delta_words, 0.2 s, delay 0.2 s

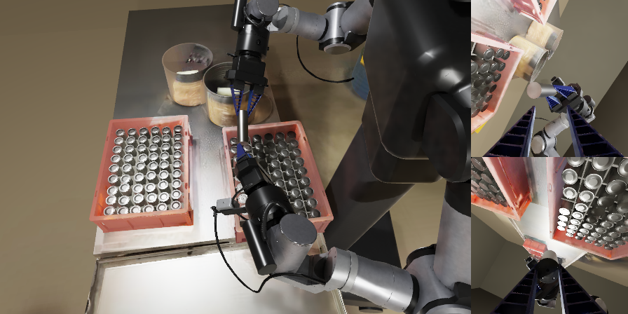R 21 601 565, -18 65 -74, 92 38 11, 29. L 21 590 424, -31 24 92, -50 -87 6, 44. Camera 860, 0 82 57, 100 0 0

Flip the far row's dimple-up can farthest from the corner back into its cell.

R left 7 down 1 near 10 tipaway 16 ccw 6 tipleft 4 close 29 L left 5 up 4 near 24 tipaway 0 open 1
